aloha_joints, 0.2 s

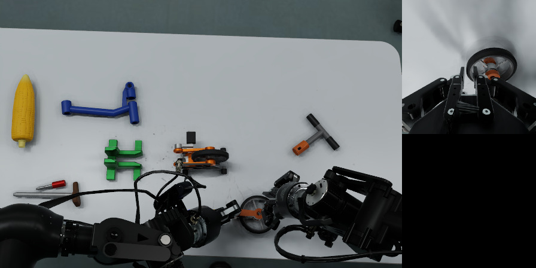R joints 72 -37 -23 96 77 -26 -2, 318 -177 33, 17 31 -94, -89 45 -1, 18. L joints -54 1 3 -94 24 31 30, 286 -102 54, 31 -57 -76, 36 -67 65, 0. Camera 158 -27 1044, 30 0 -95, 1 -100 0
[-0.942, 0.022, 0.050, -1.641, 0.418, 0.544, 0.520, 0.00, 1.252, -0.653, -0.394, 1.677, 1.350, -0.453, -0.037, 0.21]

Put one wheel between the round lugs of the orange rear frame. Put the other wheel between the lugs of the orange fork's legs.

[-0.983, 0.052, 0.027, -1.721, 0.395, 0.581, 0.576, 0.00, 1.334, -0.757, -0.384, 1.789, 1.367, -0.511, -0.062, 0.29]
